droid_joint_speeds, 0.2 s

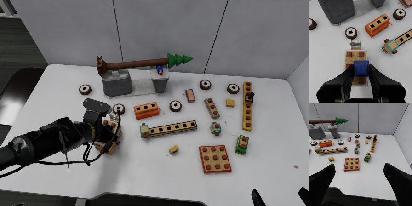R joints -4 0 -25 14 57 -14, 118 -274 240, 90 13 -42, 13 -99 -2, 100. L joints -29 78 -37 23 22 -35, 289 182 119, 51 -12 -85, -23 -97 1, 31. Camera 13 -10 697, 57 6 -82, 11 -99 0

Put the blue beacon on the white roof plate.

[0.00, 0.00, 0.00, 0.00, 0.00, 0.00, 0.00, -0.01, -0.01, 0.00, 0.01, 0.01, -0.01, 1.00]
